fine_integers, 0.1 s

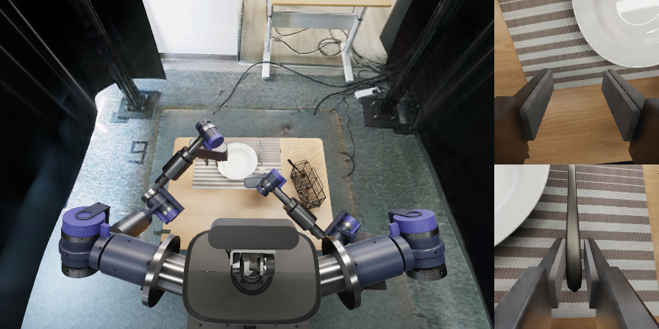R 464 -66 44, 58 -6 -81, 1 -100 9, 14. L 477 173 140, 0 0 -100, -16 -99 0, 40. Camera -130 15 1315, 46 0 -89, 1 -100 1
46387,-6611,4443,29173,605,9336,1448,47729,17323,13959,31298,-2567,63,3996

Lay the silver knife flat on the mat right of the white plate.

46296,-6584,4130,29175,574,9337,969,47654,17345,13860,31400,-2319,-56,3932
